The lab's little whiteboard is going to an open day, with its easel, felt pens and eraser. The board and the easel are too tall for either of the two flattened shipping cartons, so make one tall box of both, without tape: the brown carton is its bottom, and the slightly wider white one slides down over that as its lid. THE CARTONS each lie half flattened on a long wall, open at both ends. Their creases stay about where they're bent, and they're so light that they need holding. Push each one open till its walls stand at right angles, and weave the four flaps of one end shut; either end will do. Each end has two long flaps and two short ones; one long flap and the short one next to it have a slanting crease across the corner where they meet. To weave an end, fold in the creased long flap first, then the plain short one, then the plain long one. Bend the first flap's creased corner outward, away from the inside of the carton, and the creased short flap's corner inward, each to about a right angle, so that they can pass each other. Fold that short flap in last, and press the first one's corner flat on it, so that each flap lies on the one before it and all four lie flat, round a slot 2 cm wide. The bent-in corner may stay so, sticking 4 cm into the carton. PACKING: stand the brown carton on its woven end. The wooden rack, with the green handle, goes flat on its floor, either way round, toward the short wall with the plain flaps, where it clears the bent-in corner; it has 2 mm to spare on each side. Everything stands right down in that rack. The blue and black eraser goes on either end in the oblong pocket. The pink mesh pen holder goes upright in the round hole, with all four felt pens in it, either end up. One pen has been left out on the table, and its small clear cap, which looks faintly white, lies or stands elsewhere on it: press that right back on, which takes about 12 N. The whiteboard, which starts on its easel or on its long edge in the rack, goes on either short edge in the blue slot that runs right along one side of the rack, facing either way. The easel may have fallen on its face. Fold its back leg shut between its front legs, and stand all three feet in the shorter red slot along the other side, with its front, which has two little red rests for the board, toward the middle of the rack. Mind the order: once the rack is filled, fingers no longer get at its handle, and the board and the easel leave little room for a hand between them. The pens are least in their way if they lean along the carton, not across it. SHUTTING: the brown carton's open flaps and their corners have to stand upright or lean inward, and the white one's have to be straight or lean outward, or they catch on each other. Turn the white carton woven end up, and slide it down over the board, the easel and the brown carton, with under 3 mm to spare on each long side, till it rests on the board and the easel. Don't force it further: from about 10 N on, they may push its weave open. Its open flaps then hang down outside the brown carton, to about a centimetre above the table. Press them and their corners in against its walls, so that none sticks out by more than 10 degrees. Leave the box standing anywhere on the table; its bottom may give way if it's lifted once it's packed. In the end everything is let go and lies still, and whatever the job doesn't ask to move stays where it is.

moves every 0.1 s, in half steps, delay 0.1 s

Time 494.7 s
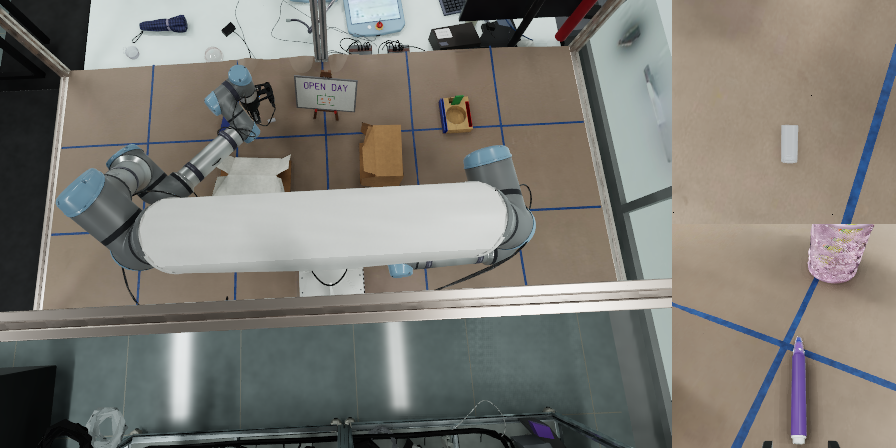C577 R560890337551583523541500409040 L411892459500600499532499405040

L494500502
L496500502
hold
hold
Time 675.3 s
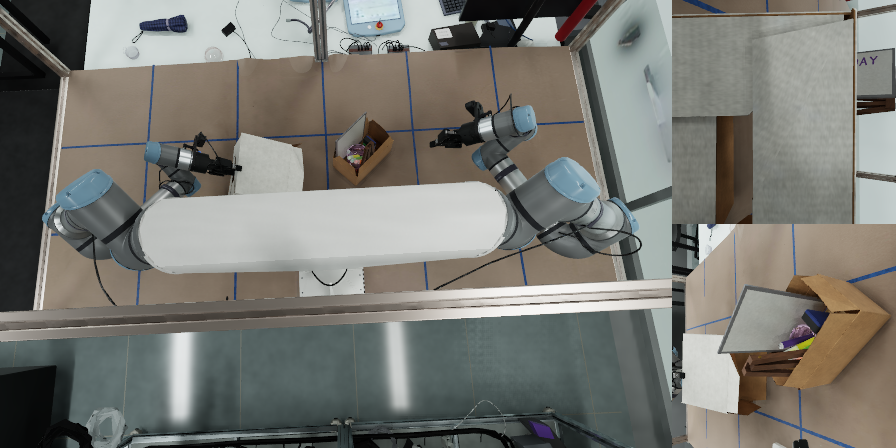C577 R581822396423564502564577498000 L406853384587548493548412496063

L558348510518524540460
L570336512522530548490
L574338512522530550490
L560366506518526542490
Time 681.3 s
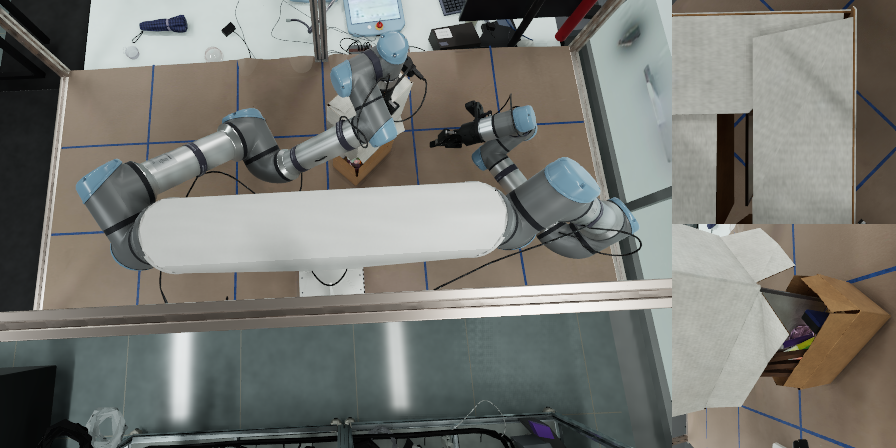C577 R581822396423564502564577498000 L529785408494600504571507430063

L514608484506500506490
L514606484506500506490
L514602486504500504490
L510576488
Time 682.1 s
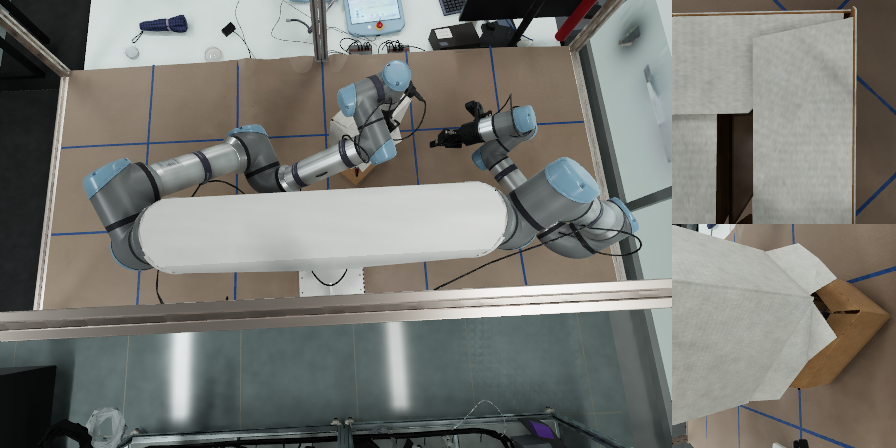C577 R581822396423564502564577498000 L531804406491599507571511430063

L502506498
L502504498
hold
hold
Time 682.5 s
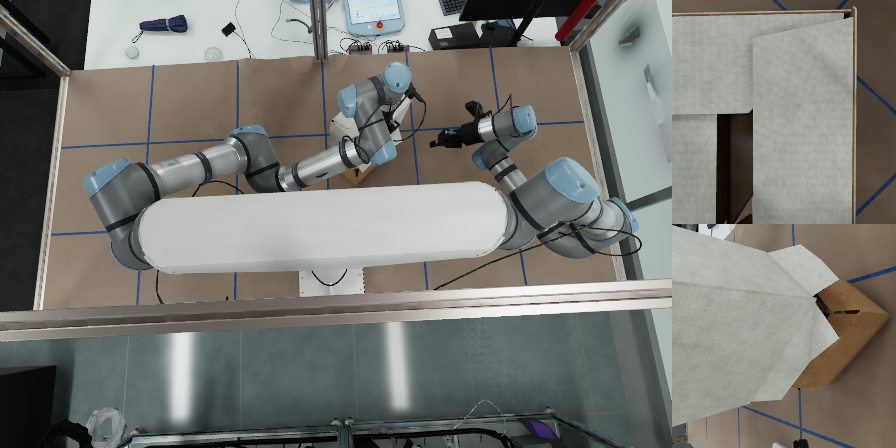C577 R581822396423564502564577498000 L531804405491599507571511430063

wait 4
L498514500
L498530502502500502490
L500548500
L502562498
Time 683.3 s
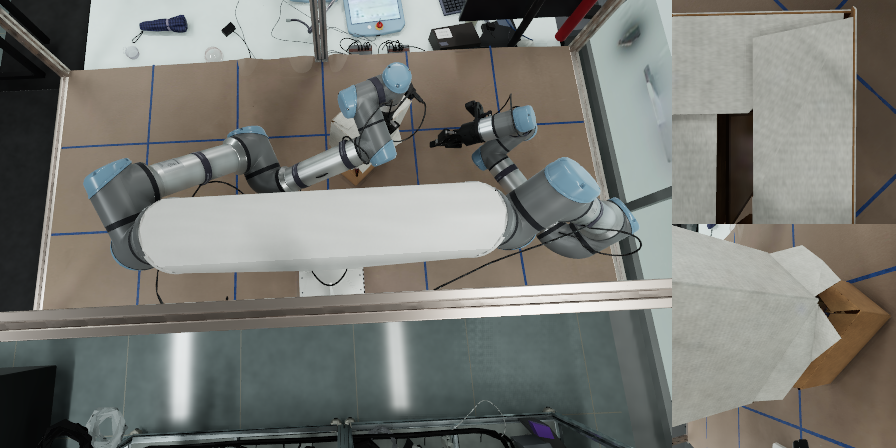C577 R581822396423564502564577498000 L531806405491599507571512430063

L502570496502500502490
L504574496
L502570496502500502490
L502564496
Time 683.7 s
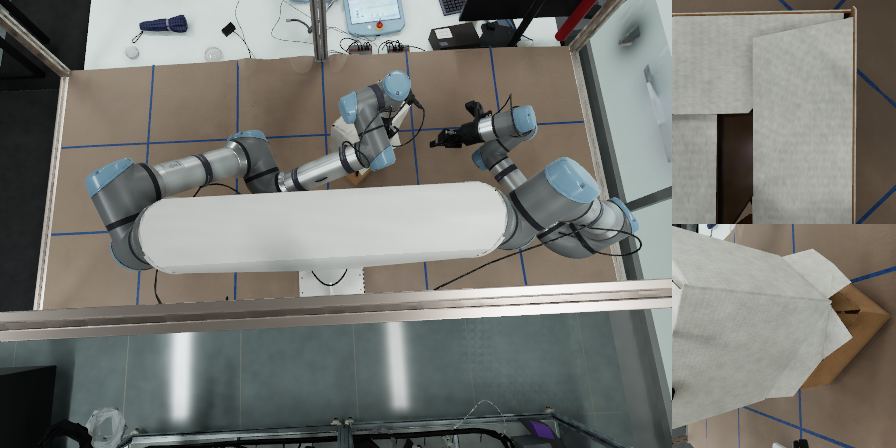C577 R581822396423564502564577498000 L532815405490599508571513430063

L502554498
L500546498
L500540498
L500536498
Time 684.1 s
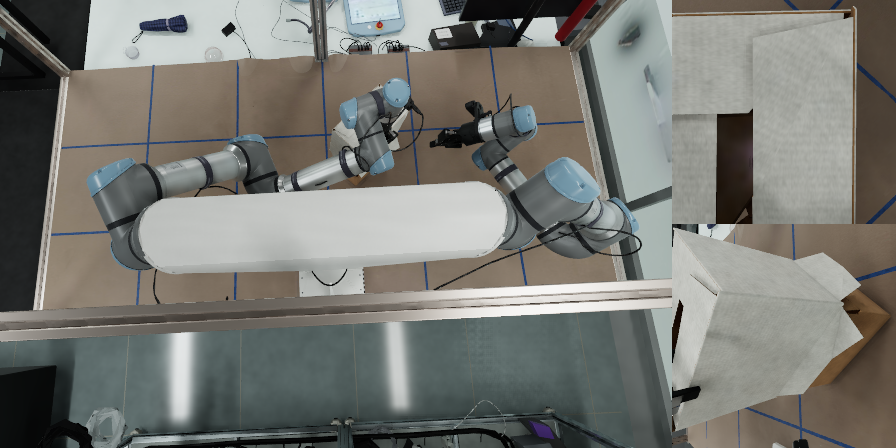C577 R581822396423564502564577498000 L532821405490599509571513430063

L500534500
L500534500
L494536504496500496490
L488540510492500492490
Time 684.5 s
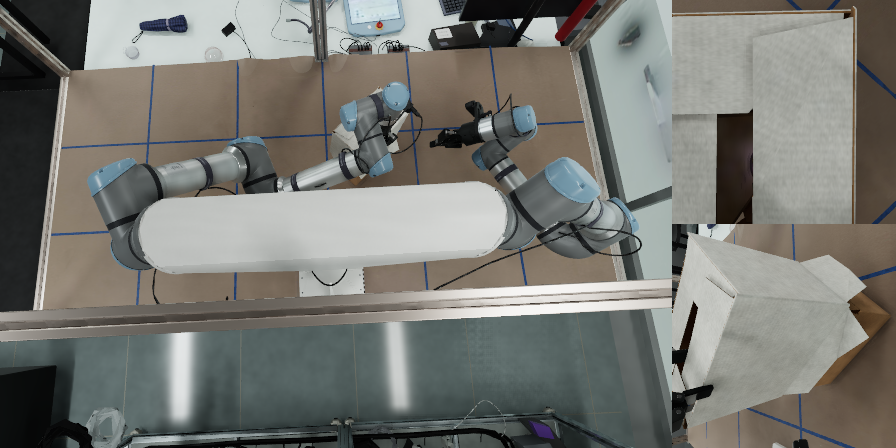C577 R581822396423564502564577498000 L532825405490599509571513430063

L484544512488500488490
L482546516488500486490
L484542514490500488490
L488540512492500490490
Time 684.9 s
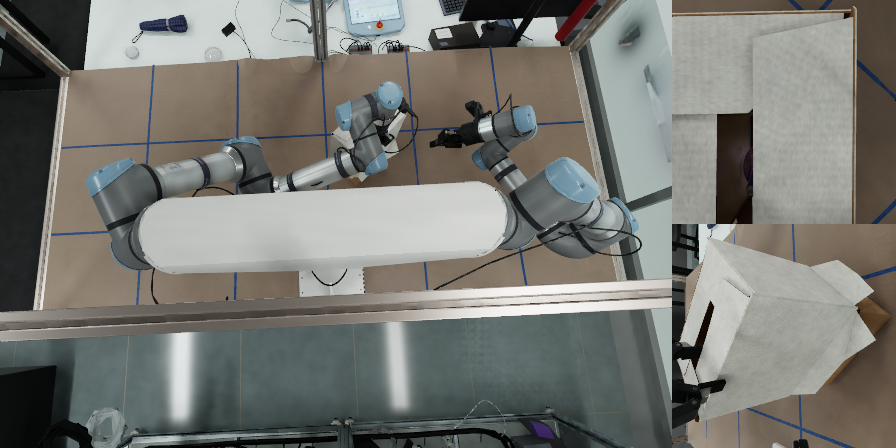C577 R581822396423564502564577498000 L530830406494600504571507430063

L492534508494500494490
L496530506
L496530504
L498534502
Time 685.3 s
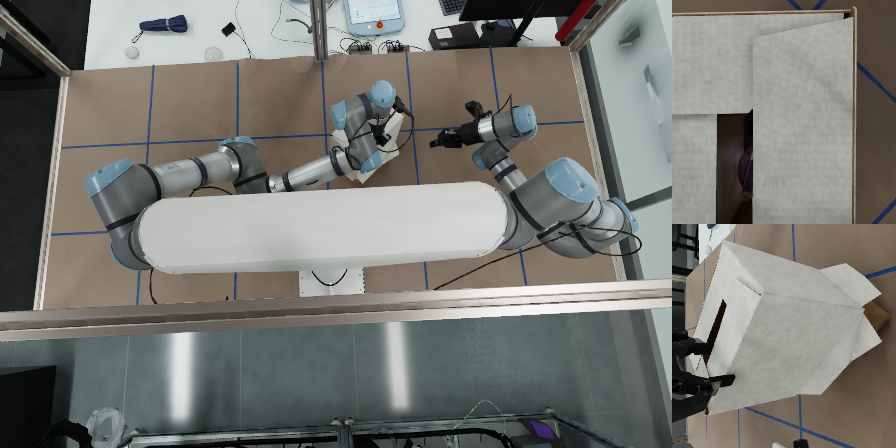C577 R581822396423564502564577498000 L530834407497600501571503430063

L498538502
L498544500
L498546500
L498548500
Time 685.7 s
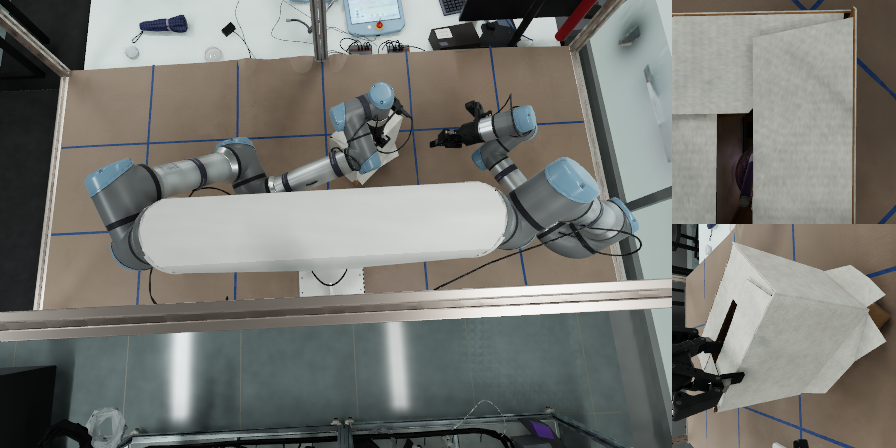C577 R581822396423564502564577498000 L529839407497600501571503430063

L498544500
L500538500
L500528500
L500518500
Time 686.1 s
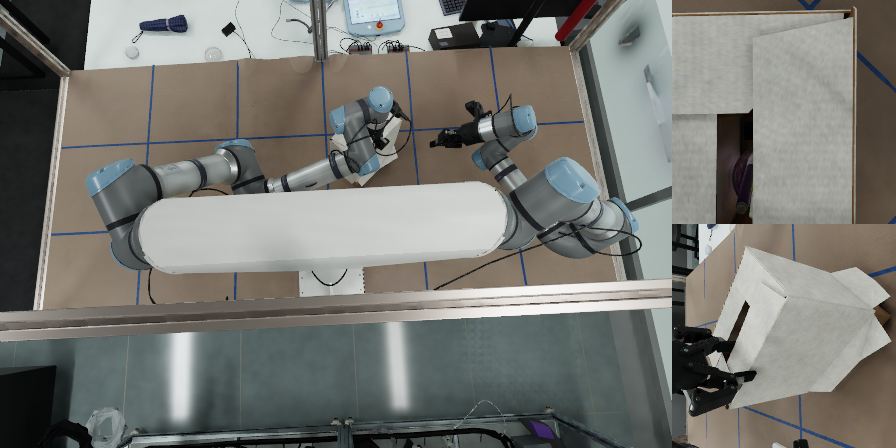C577 R581822396423564502564577498000 L529844407497600501571503430063

L500510500
L498506498
hold
hold
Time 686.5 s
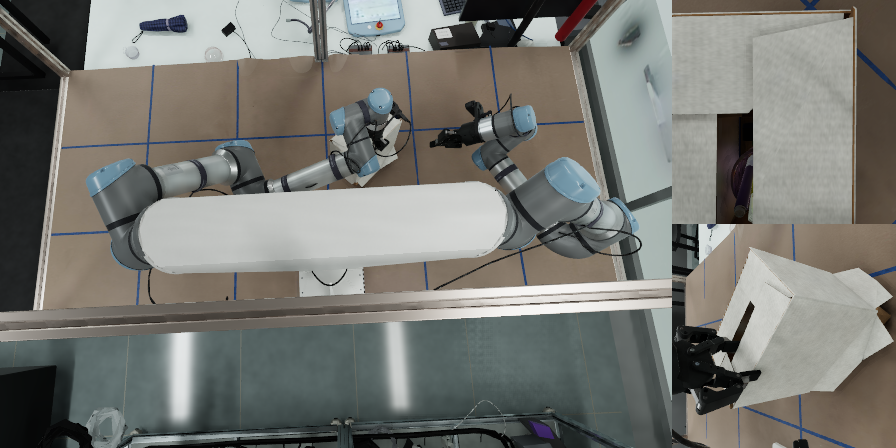C577 R581822396423564502564577498000 L529845407497600501571503430063

hold
hold
L502496500
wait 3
R476550502492520500500 L502498500500500500514
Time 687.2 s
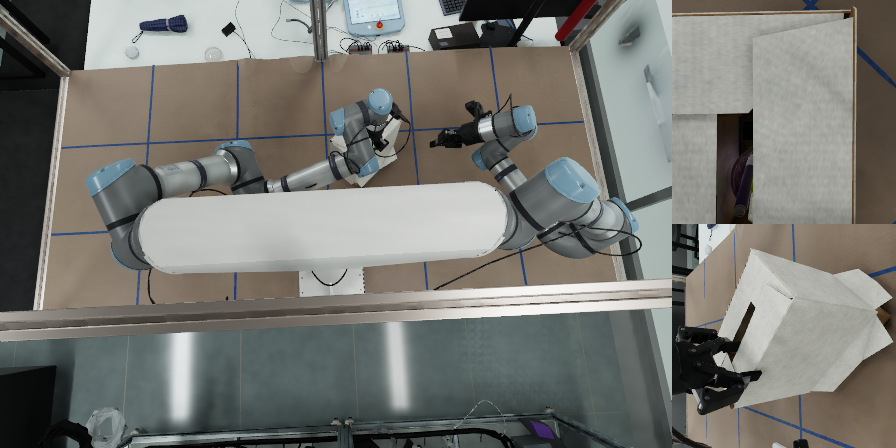C577 R581822396423564502564577498000 L529845407497600501571503430063

R452598504486540502500 L502498500500500500509
R430644504480558502500 L502484500500500500509
R414674502476570504500 L502470500500500500509
R408690502474576504500 L502458500500500500509
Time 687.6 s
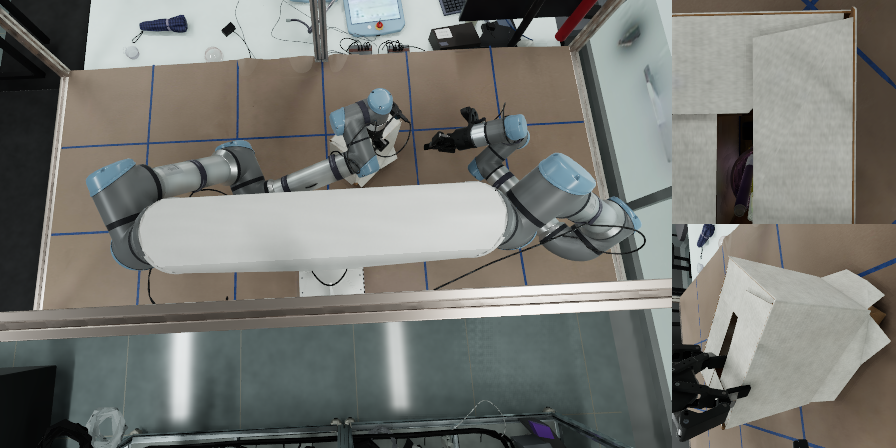C577 R575834397424564512562577483000 L529844406496600501571503430074

R406696500474578504500 L500448502
R406700500472580502500 L486444502
R406704498472580502500 L472442500
R406704498472580502500 L444448500
